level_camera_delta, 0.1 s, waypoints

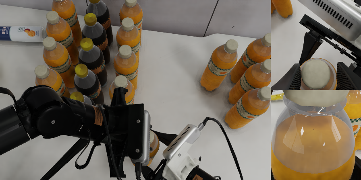R 21 670 120, -72 37 59, 64 1 77, 65. L 19 579 122, 67 74 -2, -1 -2 -100, 39. Camera 865, 0 93 36, 100 0 0

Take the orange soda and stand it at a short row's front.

R501501501500501500486 L504505502499499500477
